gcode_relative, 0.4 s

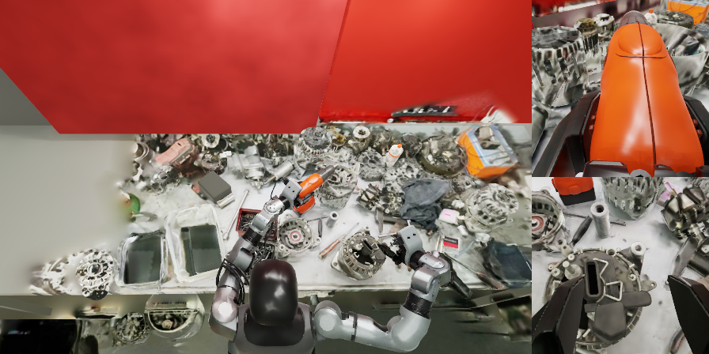R 233 -353 225, 68 35 -64, 45 -89 -1, 57. L 445 -118 170, 62 -76 -17, -78 -63 0, 50. Camera -81 43 1098, 52 -1 -85, 2 -100 2

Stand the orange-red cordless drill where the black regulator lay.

T1 G91 G1 X0.0 Y0.0 Z0.0 A0.0 B0.0 C0.0 S58.0
T2 G91 G1 X-6.3 Y3.8 Z64.6 A0.1 B0.7 C0.1 S7.2
